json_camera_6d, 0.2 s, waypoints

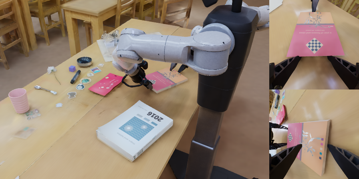R 240 -109 1558, -56 77 30, 62 16 77, 80. L 63 -24 1474, 49 48 73, 56 47 -68, 82. Camera 829, 0 -82 -57
{"right": {"position": [0.240, -0.109, 1.558], "rotation": [-0.545, -0.615, 0.570, 0.622, 0.160, 0.767], "gripper": 0.080}, "left": {"position": [0.063, -0.024, 1.474], "rotation": [0.669, -0.743, 0.040, 0.563, 0.470, -0.680], "gripper": 0.082}}

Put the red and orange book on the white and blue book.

{"right": {"position": [0.239, -0.109, 1.556], "rotation": [-0.547, -0.611, 0.573, 0.623, 0.161, 0.766], "gripper": 0.081}, "left": {"position": [0.065, -0.025, 1.475], "rotation": [0.667, -0.744, 0.040, 0.563, 0.469, -0.680], "gripper": 0.082}}
